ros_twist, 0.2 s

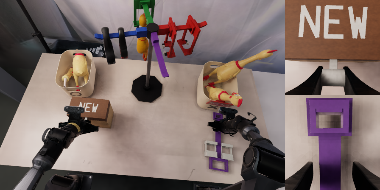R 328 -397 30, 20 -2 -98, -10 -99 0, 51. L 257 273 154, 50 -1 -87, -1 -100 0, 28. Camera 53 10 902, 44 2 -90, 9 -100 2

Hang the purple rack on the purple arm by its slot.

right_twist: {linear: {x: -0.001, y: 0.001, z: -0.002}, angular: {x: -0.02, y: 0.01, z: 0.00}}
right_gripper: {position: 0.046}
left_twist: {linear: {x: 0.003, y: 0.000, z: 0.012}, angular: {x: -0.01, y: -0.02, z: 0.00}}
left_gripper: {position: 0.000}
